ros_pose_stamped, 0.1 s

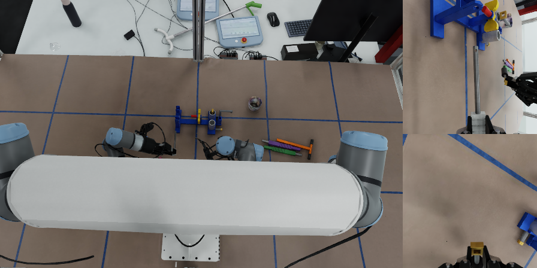R 375 -163 85, 30 -11 -95, 87 45 22, 20. L 350 106 107, -2 -81 -58, -1 -58 82, 22. Camera -153 -25 1505, 40 -1 -92, 2 -100 1
right_pose: {position: {x: 0.3746, y: -0.1625, z: 0.0847}, orientation: {x: 0.526, y: 0.836, z: 0.034, w: 0.156}}
right_gripper: {position: 0.0199}
left_pose: {position: {x: 0.3501, y: 0.1055, z: 0.1074}, orientation: {x: 0.889, y: -0.009, z: -0.006, w: 0.459}}
left_gripper: {position: 0.0223}

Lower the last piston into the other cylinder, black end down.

right_pose: {position: {x: 0.4266, y: -0.1432, z: 0.1270}, orientation: {x: 0.585, y: 0.794, z: 0.164, w: 0.016}}
right_gripper: {position: 0.0000}
left_pose: {position: {x: 0.3501, y: 0.1053, z: 0.1076}, orientation: {x: 0.889, y: -0.009, z: -0.006, w: 0.459}}
left_gripper: {position: 0.0002}
